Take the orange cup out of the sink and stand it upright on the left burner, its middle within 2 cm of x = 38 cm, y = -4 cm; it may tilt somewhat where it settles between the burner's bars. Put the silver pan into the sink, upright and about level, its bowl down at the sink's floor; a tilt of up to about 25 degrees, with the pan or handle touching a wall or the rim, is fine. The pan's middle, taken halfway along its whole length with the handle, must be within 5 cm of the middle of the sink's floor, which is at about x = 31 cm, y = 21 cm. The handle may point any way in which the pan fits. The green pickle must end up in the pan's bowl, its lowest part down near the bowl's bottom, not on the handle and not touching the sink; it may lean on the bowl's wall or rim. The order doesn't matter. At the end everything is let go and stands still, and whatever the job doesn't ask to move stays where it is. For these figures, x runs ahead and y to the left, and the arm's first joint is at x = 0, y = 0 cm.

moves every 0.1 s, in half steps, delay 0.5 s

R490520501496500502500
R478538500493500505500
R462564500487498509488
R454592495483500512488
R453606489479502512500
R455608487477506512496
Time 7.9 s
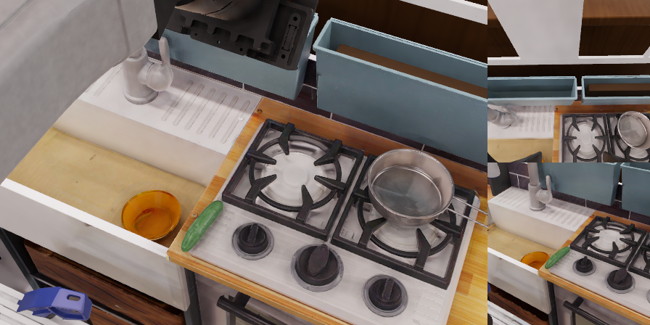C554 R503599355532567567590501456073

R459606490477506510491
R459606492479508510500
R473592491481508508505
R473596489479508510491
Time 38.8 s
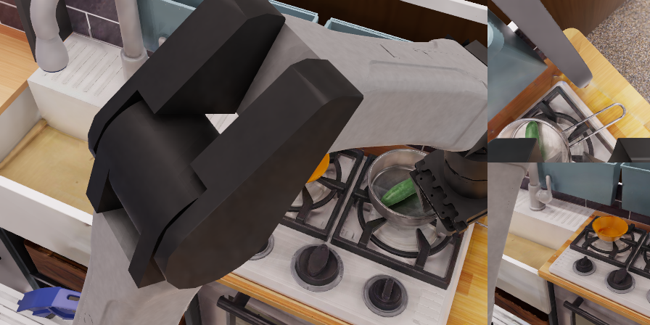C554 R553646336529592527540514409024

R496514498500500500475
R500508500500500498475
R504502500500500498488
R502502498498500498495
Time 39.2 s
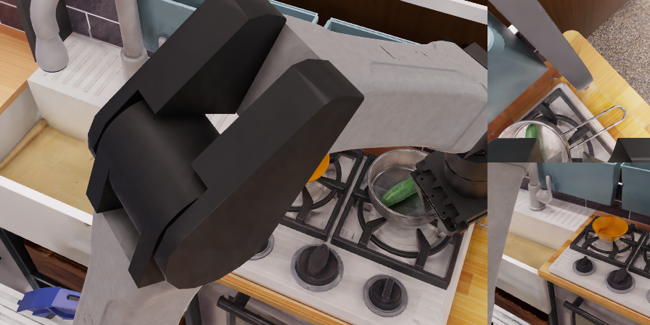C554 R553647336530591527540514409024

R502500498498500498495
R502500498498500498495
R500478496
R498454496
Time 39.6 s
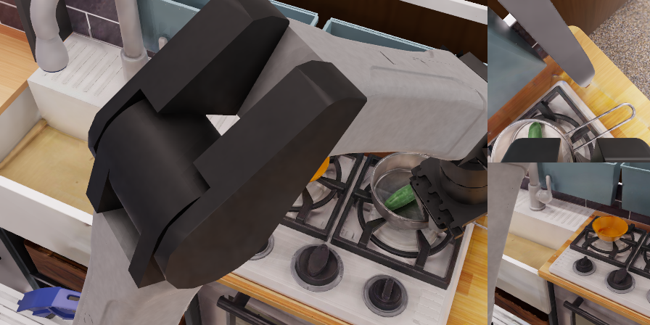C554 R553649336529592527540514410005

R493432489
R490410483
R492410485
R499414492503500494495
R502426496503500492495
R502436498503500494495
R502442498503500494495
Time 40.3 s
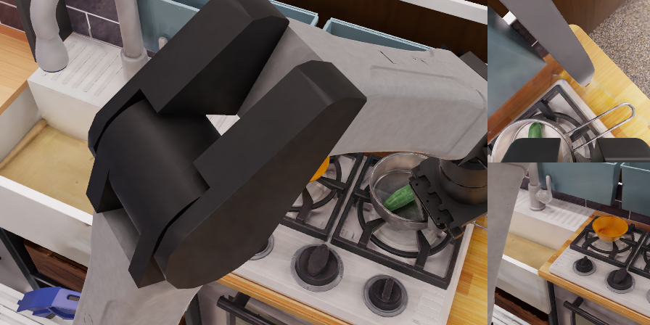C554 R551648335527593526540514409005

R504440498503500492495
R506446501505500492495
R502462498503500494495
R500486498
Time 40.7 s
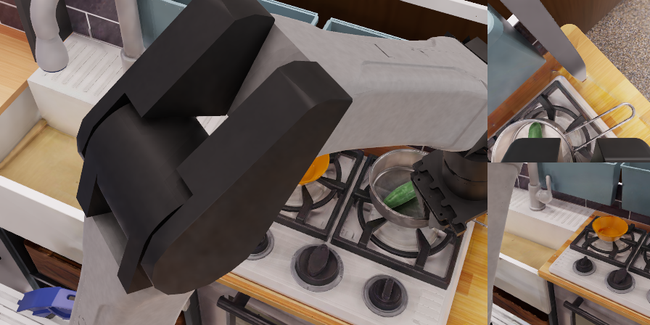C554 R551645334527593526539514409005

R494506497
R494514497
R496512500
R498512502
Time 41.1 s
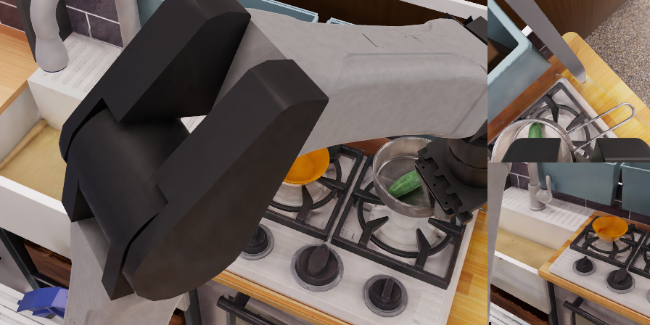C554 R552638335530591527540514409005

R500512502
R500510502
R500510502
R500510502
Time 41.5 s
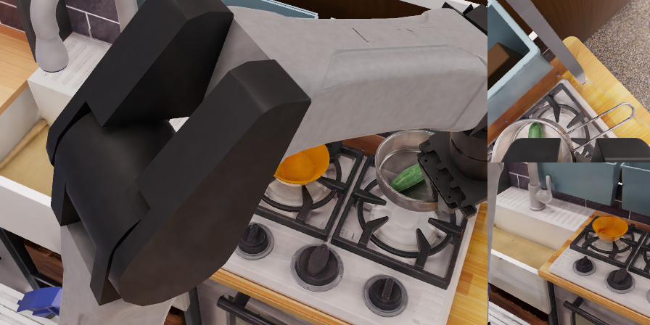C554 R552636334530591528540514409005

R500510502
R500510500
R500510500
R500506500
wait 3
R476502499500494500495
R452500497500488500495
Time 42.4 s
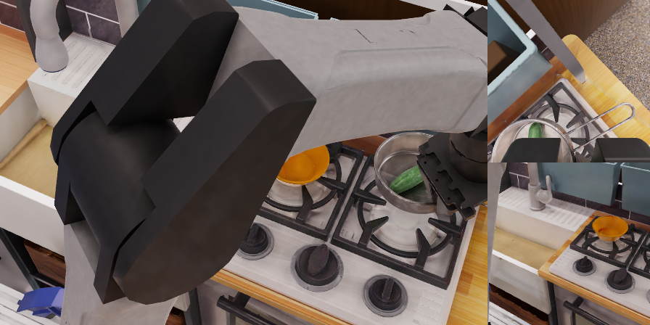C554 R551637334530592527540514409005

R424498494500480500495
R410480496503476494495
R411460507509472489495
R416456515511472487495
R417464519513472489495
R413476521511472493495
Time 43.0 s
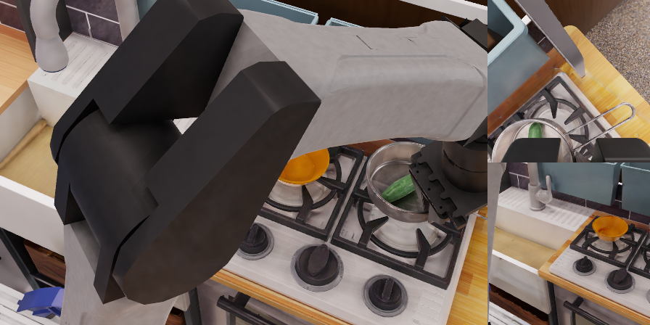C554 R546642332525594524542513410005

R434482517511480495495
R433482521510480497495
R429482527511478495495
R414484531510474497495
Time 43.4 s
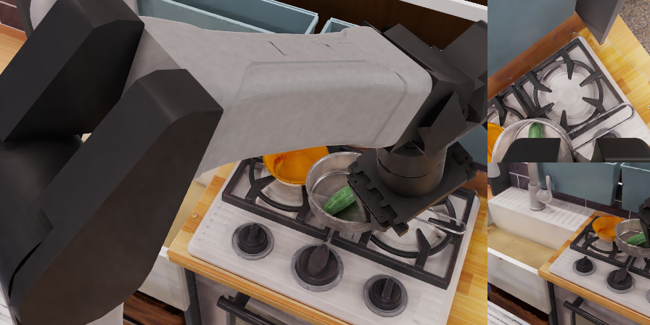C554 R533639331523593527552511415005

R431482525510480497495
R437484527510484497495
R432488531510484497495
R418492535510480499495
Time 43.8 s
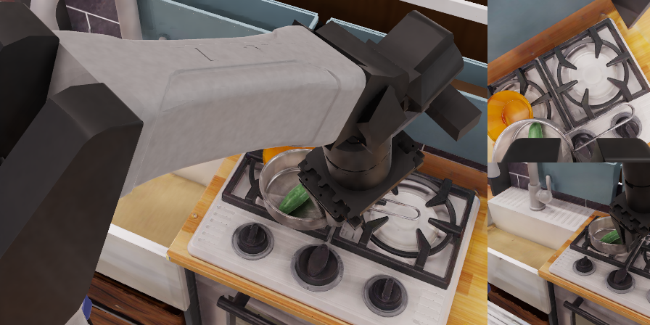C554 R520639333520593530562511423005

R434490531508486499495
R440488532508490497495
R440488536510490497495
R427492540510486497495
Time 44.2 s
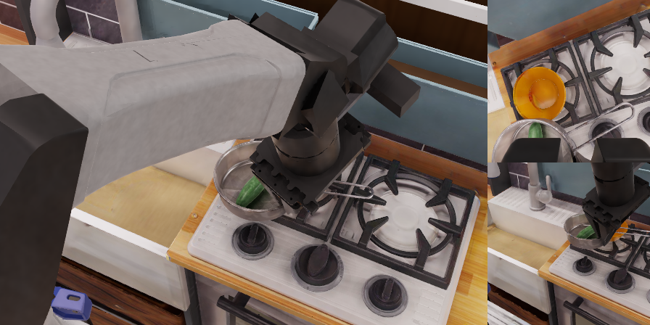C554 R509639336516593533572512432005

R442490530508490497495
R446490530508492497495
R444492534508492497495
R433494541508488497495
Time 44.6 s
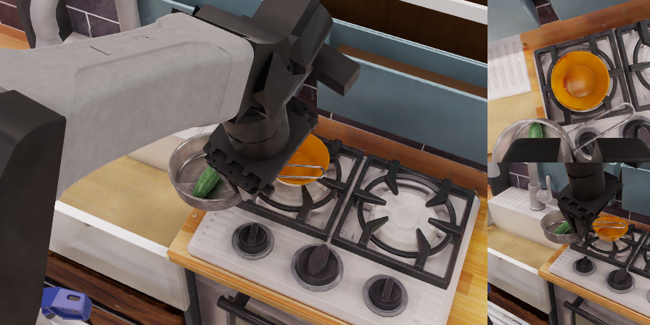C554 R499640341512593535579513440005

R446496534508492497495
R448506535506494499495
R448516537504494498495
R437524544504490498495
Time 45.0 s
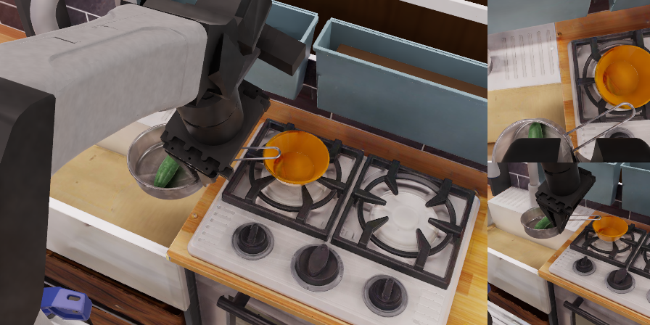C554 R487640346507593537585513450005

R448516537504492498495
R458524536508498499495
R466538537508500499495
R461550540508500499495
